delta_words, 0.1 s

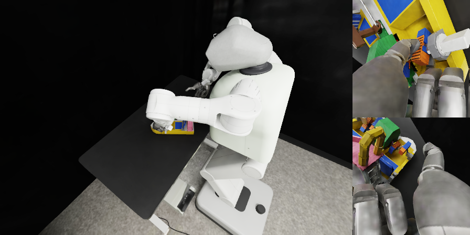R 100 770 918, -83 18 -53, -31 -93 17, 93, tips -62 -46 199, -62 -158 197, -24 -79 96, -4 -83 91, 16 -88 80. L -73 886 727, 45 85 25, -88 47 1, 18, tips -42 81 195, -42 107 195, -25 76 100, -5 79 94, 14 83 85. Camera 935, 0 74 67, 100 0 0

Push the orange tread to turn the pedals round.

R right 0 open 2t500500500i500500500r500500500l500500500 L right 6 up 3 away 1 tipaway 0 close 18t500500500r500500500
